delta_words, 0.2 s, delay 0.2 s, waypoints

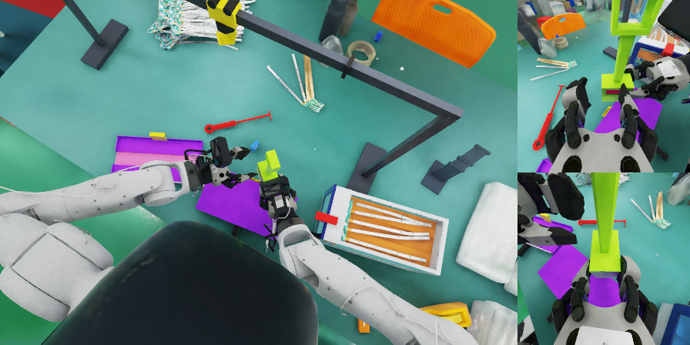R 34 837 180, -30 41 86, 95 5 31, 48. L -23 787 217, 93 24 28, 29 -1 -96, 53. Camera 982, 0 97 24, 100 0 0

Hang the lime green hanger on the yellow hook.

R left 6 down 7 away 20 cw 1 tipright 2 close 44 L right 0 tipaway 0 open 1
